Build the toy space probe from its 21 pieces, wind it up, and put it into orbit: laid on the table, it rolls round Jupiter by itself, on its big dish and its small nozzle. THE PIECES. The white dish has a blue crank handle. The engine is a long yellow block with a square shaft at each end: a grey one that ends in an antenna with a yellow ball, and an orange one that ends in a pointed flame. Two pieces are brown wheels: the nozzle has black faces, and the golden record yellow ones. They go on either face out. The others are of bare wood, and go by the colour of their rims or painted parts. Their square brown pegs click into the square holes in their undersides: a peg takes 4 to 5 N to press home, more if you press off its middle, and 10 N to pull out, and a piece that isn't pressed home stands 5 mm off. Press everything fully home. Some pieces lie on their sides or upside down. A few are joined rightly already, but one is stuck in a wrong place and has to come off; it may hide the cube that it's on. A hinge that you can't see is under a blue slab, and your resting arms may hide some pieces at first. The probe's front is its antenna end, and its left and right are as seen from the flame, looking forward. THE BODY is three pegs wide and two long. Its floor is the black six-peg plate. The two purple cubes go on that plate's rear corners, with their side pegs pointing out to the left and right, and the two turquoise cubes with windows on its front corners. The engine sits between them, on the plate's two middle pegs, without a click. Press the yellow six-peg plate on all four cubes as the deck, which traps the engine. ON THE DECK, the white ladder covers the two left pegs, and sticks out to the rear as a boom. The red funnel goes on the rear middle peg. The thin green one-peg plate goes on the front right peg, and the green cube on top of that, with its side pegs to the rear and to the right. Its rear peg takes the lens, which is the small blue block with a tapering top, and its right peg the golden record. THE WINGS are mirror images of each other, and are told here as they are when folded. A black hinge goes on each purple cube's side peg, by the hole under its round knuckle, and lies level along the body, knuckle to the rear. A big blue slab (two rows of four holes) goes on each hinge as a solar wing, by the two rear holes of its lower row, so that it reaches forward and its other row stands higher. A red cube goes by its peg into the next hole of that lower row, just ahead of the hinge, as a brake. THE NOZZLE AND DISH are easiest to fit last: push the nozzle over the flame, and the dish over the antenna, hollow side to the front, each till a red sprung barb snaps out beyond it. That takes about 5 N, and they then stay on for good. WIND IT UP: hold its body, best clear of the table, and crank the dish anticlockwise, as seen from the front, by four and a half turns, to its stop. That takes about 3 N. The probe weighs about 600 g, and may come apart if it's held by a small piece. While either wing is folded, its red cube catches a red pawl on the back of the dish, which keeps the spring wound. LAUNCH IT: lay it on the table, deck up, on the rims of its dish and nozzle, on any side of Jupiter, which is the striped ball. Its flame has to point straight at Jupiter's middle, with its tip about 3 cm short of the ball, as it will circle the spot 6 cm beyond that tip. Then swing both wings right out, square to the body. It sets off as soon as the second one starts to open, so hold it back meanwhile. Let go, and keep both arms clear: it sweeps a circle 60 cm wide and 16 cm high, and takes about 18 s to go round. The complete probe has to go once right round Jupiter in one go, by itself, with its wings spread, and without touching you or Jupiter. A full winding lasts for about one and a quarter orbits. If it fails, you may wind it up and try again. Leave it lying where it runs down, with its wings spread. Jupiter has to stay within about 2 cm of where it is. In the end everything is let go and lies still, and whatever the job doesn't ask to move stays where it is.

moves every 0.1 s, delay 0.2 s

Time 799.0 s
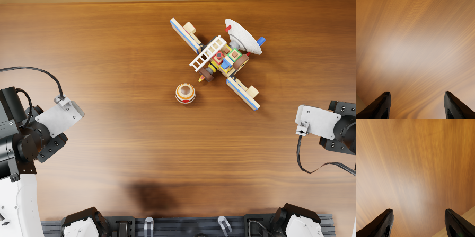C572 R585666306511587548516451586050 L424665299486587547561545434050

L496498500
L497498500
L499498501
L500498501
L500498501
